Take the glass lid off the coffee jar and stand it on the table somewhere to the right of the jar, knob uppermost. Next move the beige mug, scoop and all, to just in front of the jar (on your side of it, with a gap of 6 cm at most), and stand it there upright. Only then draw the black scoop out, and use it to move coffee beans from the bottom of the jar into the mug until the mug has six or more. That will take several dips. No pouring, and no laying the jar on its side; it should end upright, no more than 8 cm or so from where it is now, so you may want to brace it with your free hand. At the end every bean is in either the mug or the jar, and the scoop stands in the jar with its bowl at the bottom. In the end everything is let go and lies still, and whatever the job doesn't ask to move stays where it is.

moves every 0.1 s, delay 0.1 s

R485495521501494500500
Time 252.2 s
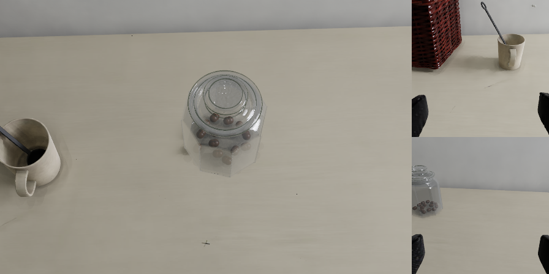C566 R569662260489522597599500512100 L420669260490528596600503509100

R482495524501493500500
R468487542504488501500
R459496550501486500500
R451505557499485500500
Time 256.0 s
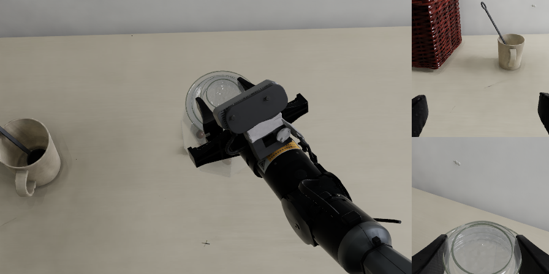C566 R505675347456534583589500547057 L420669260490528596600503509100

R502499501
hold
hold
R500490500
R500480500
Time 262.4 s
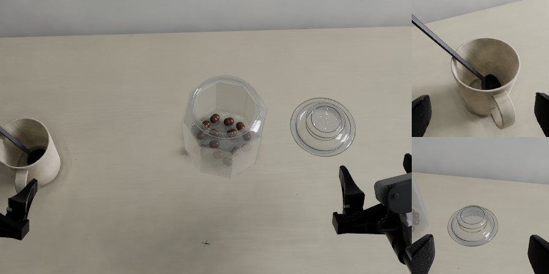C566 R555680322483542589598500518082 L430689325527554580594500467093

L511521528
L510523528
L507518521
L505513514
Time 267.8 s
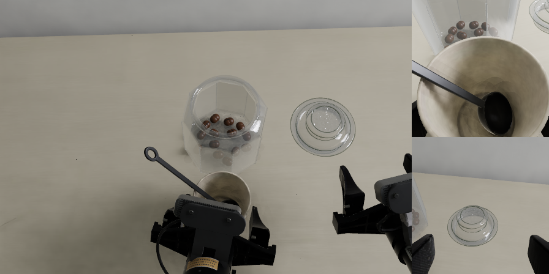C566 R555680322483542589598500518082 L505701315515557581598502480090

L502488505502499498500
L501491503
L501493502
L500497502
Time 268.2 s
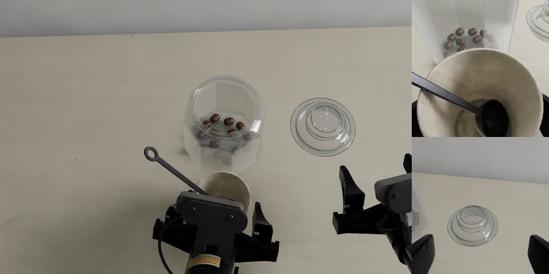C566 R555680322483542589598500518082 L506699316515556582598501481090

hold
hold
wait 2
L496489483501501499500
L494478465
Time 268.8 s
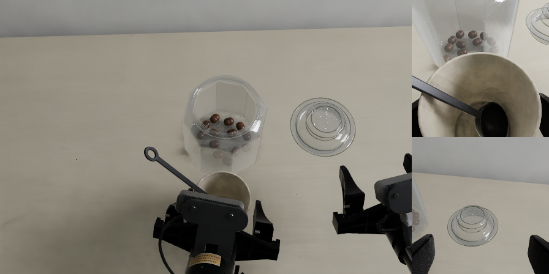C566 R555680322483542589598500518082 L506697316515555582598501481090

L493475458502506495500
L495479461503510491500
L494483468502512487500
L495483471501513485500
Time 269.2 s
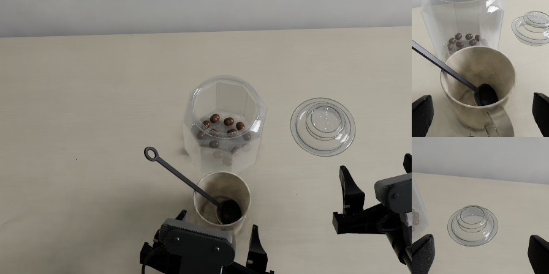C566 R555680322483542589598500518082 L504688305524551583597495475090

L489483482500511484489
L482483492498508483489
L475483504497505482481
L471483510495503482486
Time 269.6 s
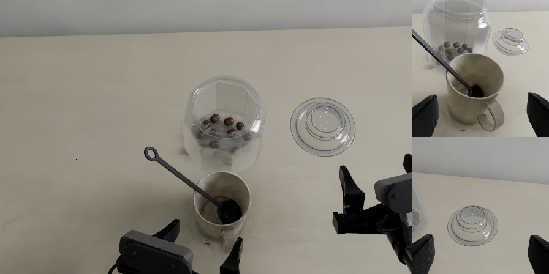C566 R555680322483542589598500518082 L500682300540544581592480466080

L469484512494501482480
L469485512494501483486
L469486511493500485482
L470487511493501487488
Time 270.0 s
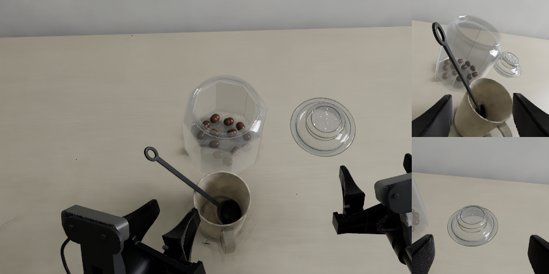C566 R555680322483542589598500518082 L489673306549536579584457467050

L473489509492501489493
L476492508491502490500
L485497504493502494500
L493500501496501498500
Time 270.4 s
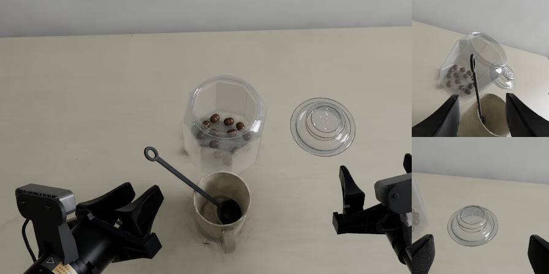C566 R555680322483542589598500518082 L480667310554534577577443471041

L498503499
L499503499
L499503500
L499503500
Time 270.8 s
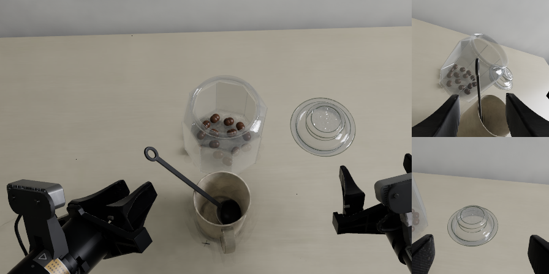C566 R555680322483542589598500518082 L479667311555535576576441472041

L499503500
L500502500
hold
hold
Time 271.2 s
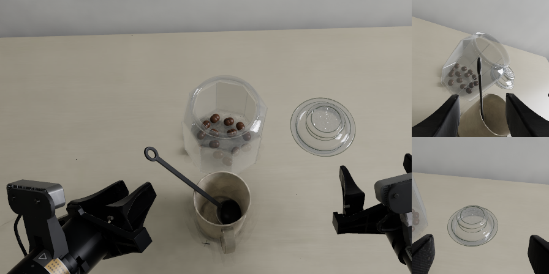C566 R555680322483542589598500518082 L478667311554536576576441473041

hold
L507507511503497498491
L513512522506494496491
L518516530509492495488
L519515534510490494492
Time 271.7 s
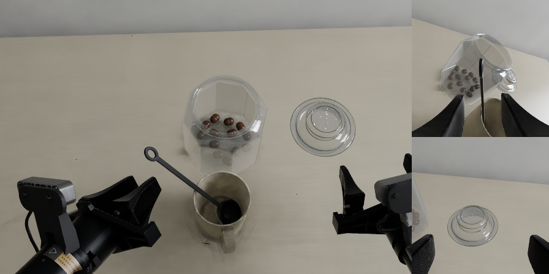C566 R555680322483542589598500518082 L480670313554534577576441473032

L514509527508492496500
L509504520505494497500
L504500511503496499475
L502499506502498499475
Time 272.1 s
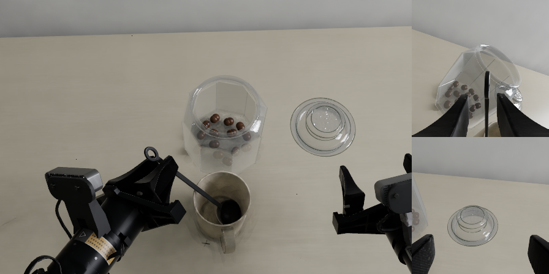C566 R555680322483542589598500518082 L486674322548526584576440475018

L501499502501499499489
hold
hold
hold
L508483498504499509498
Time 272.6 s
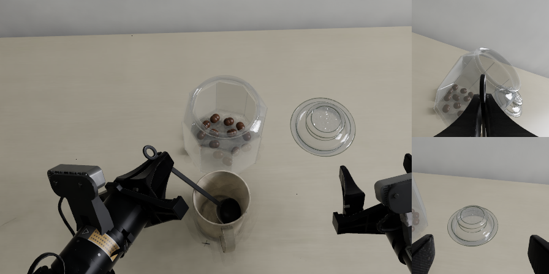C566 R555680322483542589598500518082 L486674323548525584576440475003

L516466494508500519498
L525451488513503526498
L529445484515506528498
L531448481516508527498
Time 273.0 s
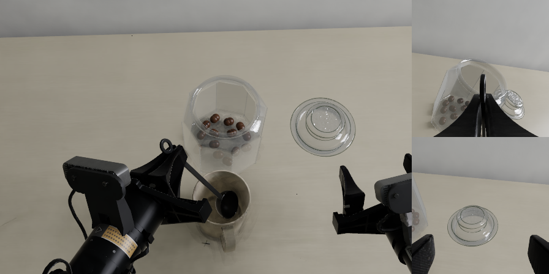C566 R555680322483542589598500518082 L493664322544525586585459468003

L531452479516509527498
L529457479516510524498
L527459479516511522498
L513449488513510513498
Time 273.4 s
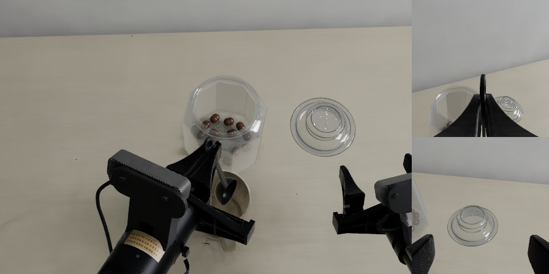C566 R555680322483542589598500518082 L503648316547521586588492453003

L500436496511510505498
L494440515507505499498
L491450532505500497498
L495472552503495498498
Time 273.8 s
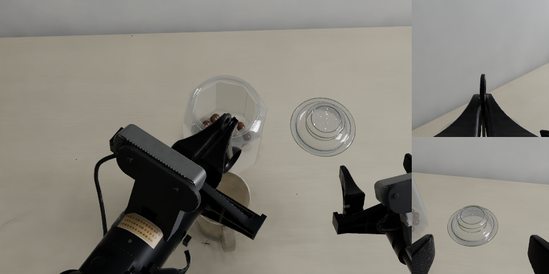C566 R555680322483542589598500518082 L505629317553513584584503446003

L500491565502492499498
L506516561500490503498
L510532550498490506498
L514550533496490510498
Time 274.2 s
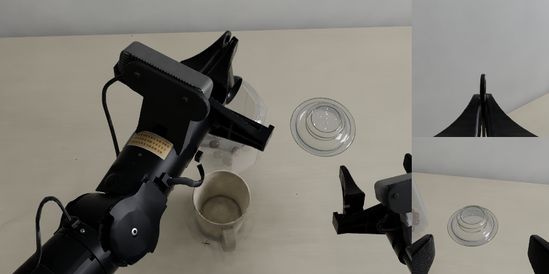C566 R555680322483542589598500518082 L506627337546510588589504454003

L518560520495490513498
L515562520493491512498
L510560525492492509498
L503551528492494505498
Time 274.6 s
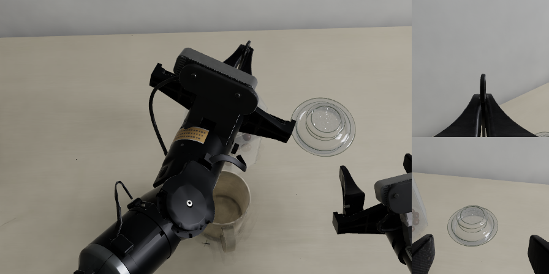C566 R555680322483542589598500518082 L512647345534521592592513463003

L498544527493495503498
L496525518496497502498
L496509509
L498498503
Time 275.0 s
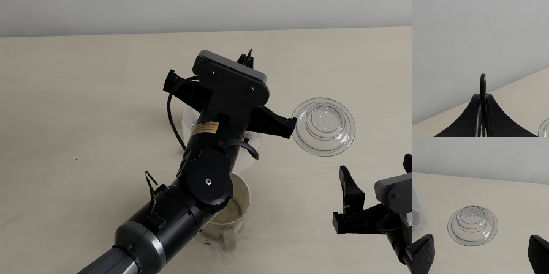C566 R555680322483542589598500518082 L513662352528529591593515466003

L498494502
L498494502
L498494502
L498494502
L498495502
L499496501
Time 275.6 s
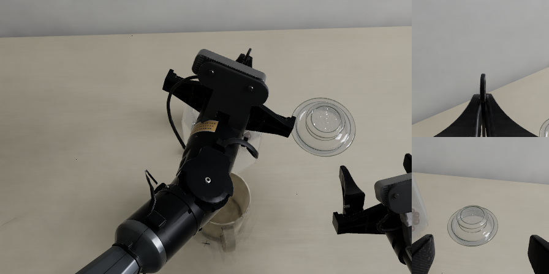C566 R555680322483542589598500518082 L512662352528530591593515467003

L499497500
L500497500
L500498500
L500498500
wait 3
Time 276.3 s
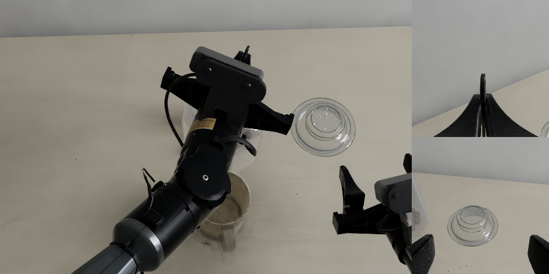C566 R555680322483542589598500518082 L512662353528529591593515467003

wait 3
L501512498
L501524497
L502523496500502499498
L502519496500503498498
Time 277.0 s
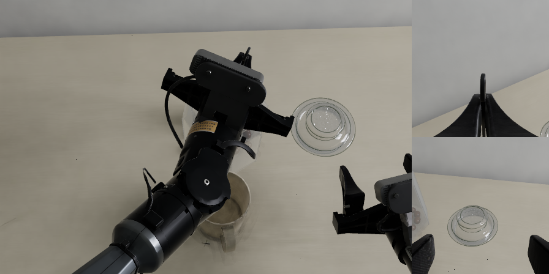C566 R555680322483542589598500518082 L512663352530528591593515466003

L502515496498507495498
L502511495496511492498
L500509496492513488498
L497506496489513486498
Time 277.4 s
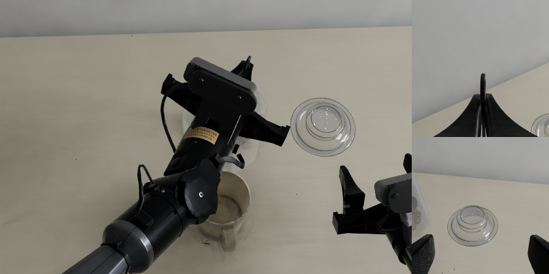C566 R555680322483542589598500518082 L513665351539526588590509458003

L495508499488511483498
L493511501487509482498
L488515505486507479498
L484518507484506476498
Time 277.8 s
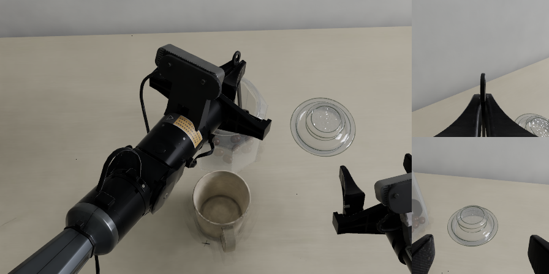C566 R555680322483542589598500518082 L511665352551527581585492449003

L479524506482505474498
L477528502480505472498
L477534498480505473498
L477538496481505474498
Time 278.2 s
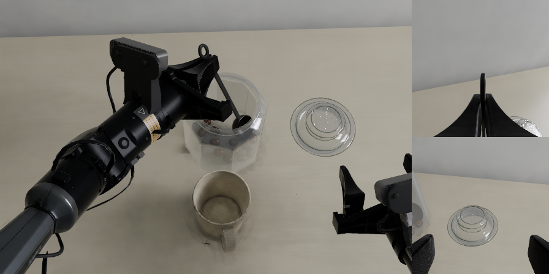C566 R555680322483542589598500518082 L501669356562525575576458451003

L492528495487504485498
L505521494491503495498
L511505493494502500498
L511491493495501501498
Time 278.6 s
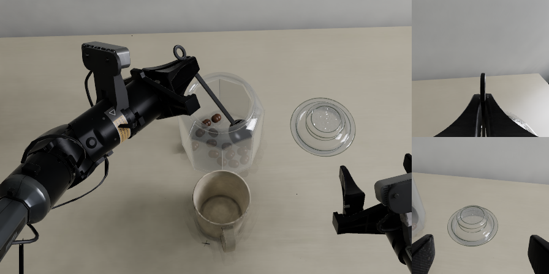C566 R555680322483542589598500518082 L496671357567521571568444452003

L501483499492499493498
L491476505489498484498
L485478505487497480498
L483481501487497479498
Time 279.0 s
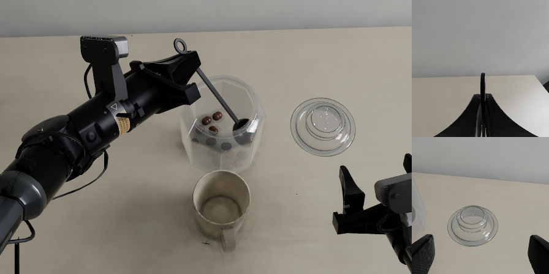C566 R555680322483542589598500518082 L495666357567523570565437458003

L473486500491496478498
L462491501494496477498
L457494500492493475498
L456494499490490474498
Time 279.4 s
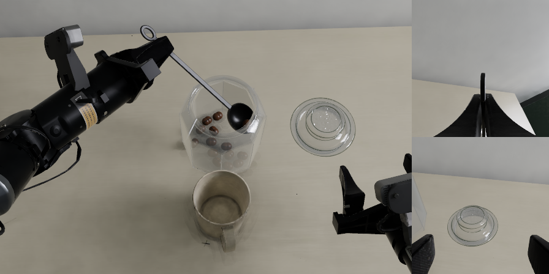C566 R555680322483542589598500518082 L484661359567515572552421468003

L470480498491491478498
L483467498495494482498
L490467478497494487498
L489476458496491490498
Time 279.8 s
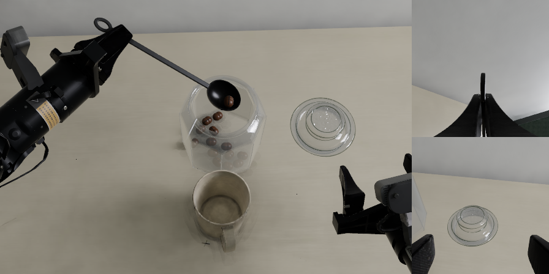C566 R555680322483542589598500518082 L473654359562507578537409480002

L489495442496490493498
L492509435496490496498
L497522440497492499498
L499528447498493501498
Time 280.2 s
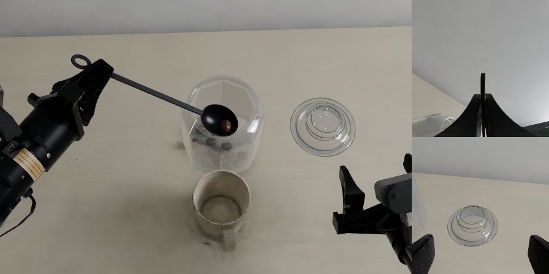C566 R555680322483542589598500518082 L469651340553508584534407487002

L501533461499495505498
L502537471499497507498
L502525484500498505498
L502514492
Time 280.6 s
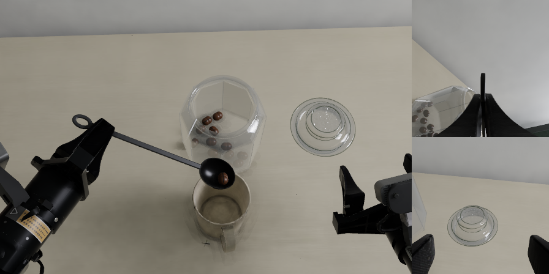C566 R555680322483542589598500518082 L469659328549513586540409491002

L502507497
L502506498
L502507498
L501508498
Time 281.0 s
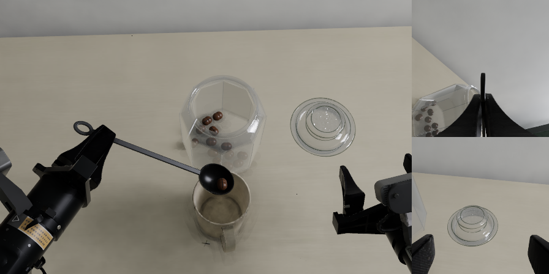C566 R555680322483542589598500518082 L469661327548512587542410490002

L501507498
L500505499
L500502499
hold
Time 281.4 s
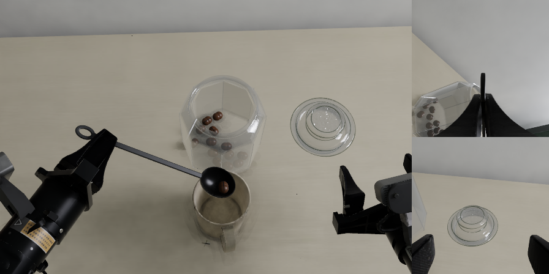C566 R555680322483542589598500518082 L469662326548513587541409491002

hold
L508503498502500510498
L516507495504500519498
L524508493506499527498
L527505492507499531498
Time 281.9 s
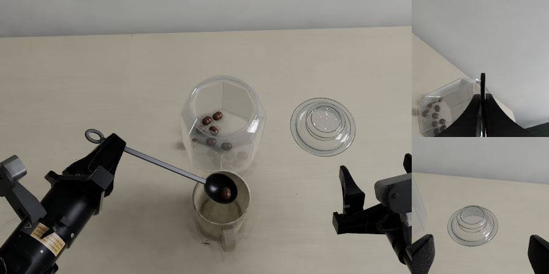C566 R555680322483542589598500518082 L473664325547516587552415487002

L528497493507499530498
L527489495507499528498
L532484494509501529498
L537483493510504531498
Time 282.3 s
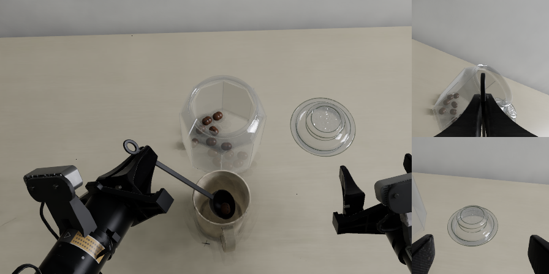C566 R555680322483542589598500518082 L483665322541524588577439481002

L538484492511506530498
L535485491511508527498
L532488491510509524498
L531491491509510522498
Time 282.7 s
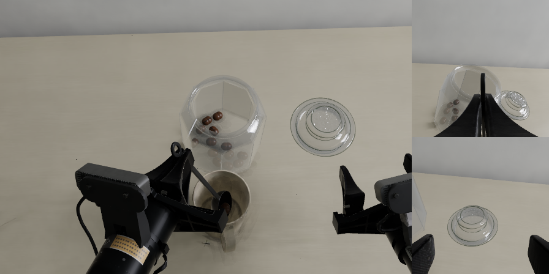C566 R555680322483542589598500518082 L495661319539525588590470468002

L532494489509511522498
L533496487510513523498
L535499484511514524498
L535500483511515524498
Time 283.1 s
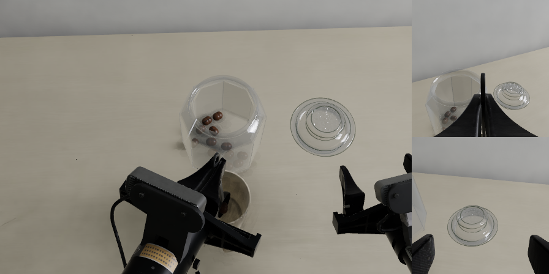C566 R555680322483542589598500518082 L503659315543525587590494457002

L534503482511515524498
L533505481511515523498
L522504487507510515498
L513501493503506507498
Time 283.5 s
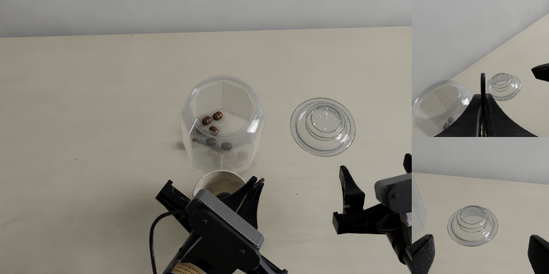C566 R555680322483542589598500518082 L515661309551527582577528442002

L495478502498503494498
L483455506494502484498
L474436509493501479498
L470428510494500477498
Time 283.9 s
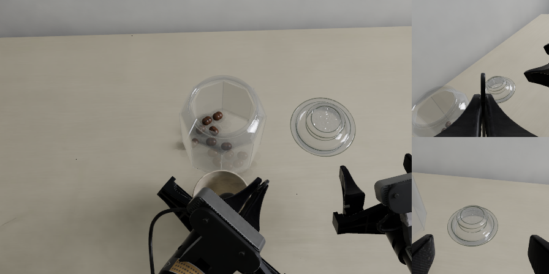C566 R555680322484542589598500518082 L514655308555526579576523439002

L474428512499499481498
L479429513503499484498
L485444527505496489498
L488458540504493493498
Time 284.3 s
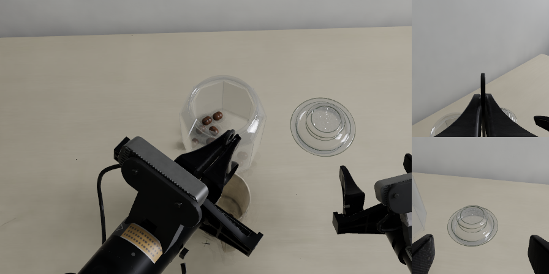C566 R555680322484542589598500518082 L506636313558517580580506441002

L492477554502490496498
L495493563500488498498
L502517551498489503498
L507534536498490507498
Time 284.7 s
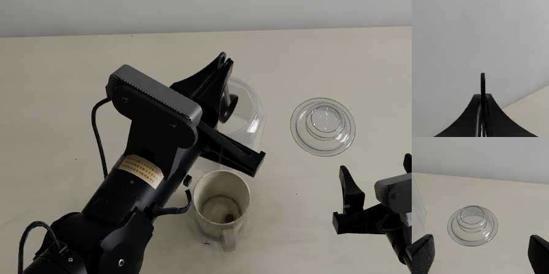C566 R555680322484542589598500518082 L505626331549509587587503451002

L510549519496492511498
L514555510496493512498
L507553506494493510498
L499550507493493507498
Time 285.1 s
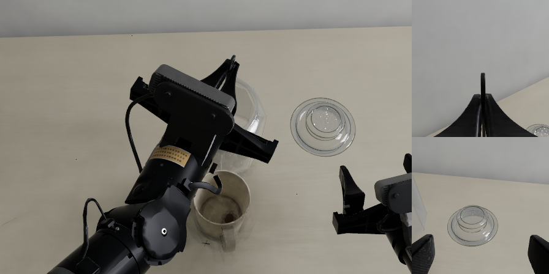C566 R555680322484542589598500518082 L507642338540518590590512458002

L492543506493494503498
L489539504493496502498
L492524502496498501498
L495510501
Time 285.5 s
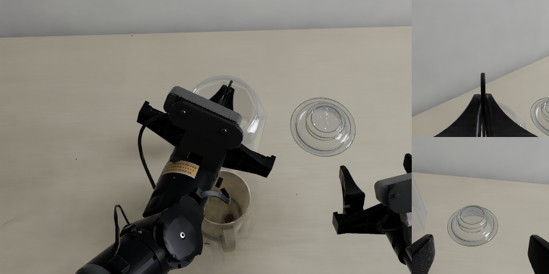C566 R555680322484542589598500518082 L506659339532528590592515463002

L498499502
L498495502
L499496502
L499496502
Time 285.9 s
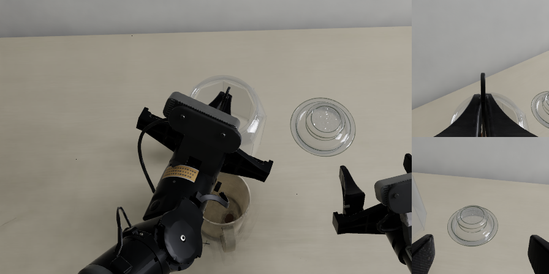C566 R555680322484542589598500518082 L506662338531530590592515463002

L499496502
L499496502
L499497501
L501497500
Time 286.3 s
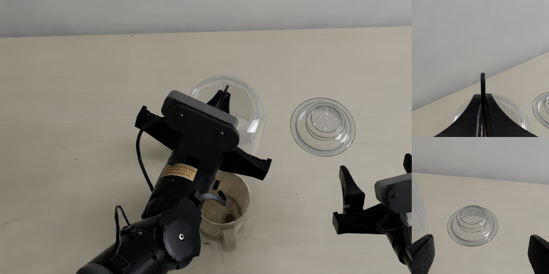C566 R555680322484542589598500518082 L505662339531530590592515463002

L501498500
L501498500
L501498500
L501498500
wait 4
L501511500
L501523500499499500498
L502522500499499500498
